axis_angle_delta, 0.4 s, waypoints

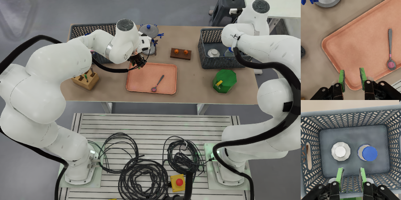R 583 -416 178, 34 -2 -94, -4 -100 0, 30. L 455 102 116, 14 -8 -99, -50 -87 0, 30. Camera -226 25 1047, 45 0 -89, 1 -100 1

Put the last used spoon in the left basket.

right position: 0.0 0.0 0.0; rotation: 0.24 -0.73 0.64 0.1; gripper: 3.0
left position: -5.4 -11.6 -6.9; rotation: -0.23 -0.29 0.93 2.8; gripper: 3.0
